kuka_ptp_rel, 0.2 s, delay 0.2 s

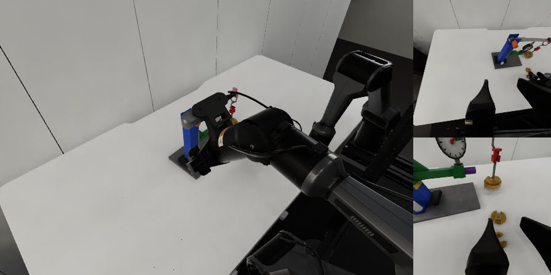R joints 74 128 -46 93 -61 -14, 274 -69 46, 84 -19 -50, -22 -98 0, 51. L joints -12 45 -41 0 49 -6, 222 257 292, 64 -9 -76, -10 -99 3, 62. Camera -30 517 686, 50 -52 -69, -72 -69 0

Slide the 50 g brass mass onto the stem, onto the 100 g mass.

R: PTP_REL {A1 -0.71, A2 0.99, A3 -0.36, A4 -1.05, A5 0.18, A6 0.62}
R: GRIP(51.1)
L: GRIP(61.8)
